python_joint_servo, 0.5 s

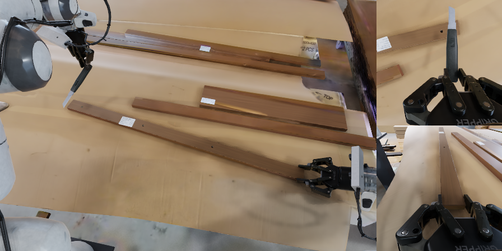R joints 101 -47 -133 -137 34 135 32, 421 -330 24, 14 89 -43, 99 -16 1, 49. L joints 12 39 6 -79 -1 112 38, 666 542 159, -12 1 -99, 37 93 -3, 26. Camera 6 -20 812, 56 12 -82, 20 -98 -1
right.servo_j([1.757, -0.825, -2.326, -2.387, 0.591, 2.352, 0.561])
right.gripper.move(0.049)
left.servo_j([0.207, 0.679, 0.107, -1.381, -0.013, 1.950, 0.663])
left.gripper.move(0.026)

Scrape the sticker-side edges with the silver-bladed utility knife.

right.servo_j([1.761, -0.818, -2.330, -2.391, 0.589, 2.358, 0.568])
right.gripper.move(0.009)
left.servo_j([0.207, 0.670, 0.115, -1.377, -0.012, 1.941, 0.655])
left.gripper.move(0.000)
